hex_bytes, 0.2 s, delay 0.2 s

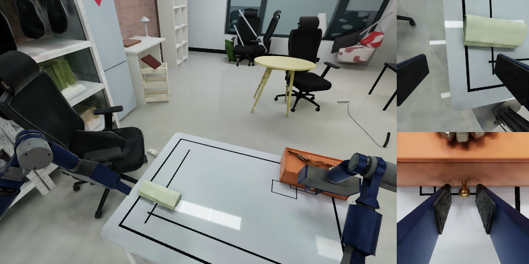R 445 622 450, 15 90 40, 93 0 -36, 30. L -278 553 406, 34 91 25, 89 -22 -40, 86. Base. Camera 654, 0 61 80, 100 0 0

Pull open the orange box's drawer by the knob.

800809801800800800F3B8048027FE800800800000800800800
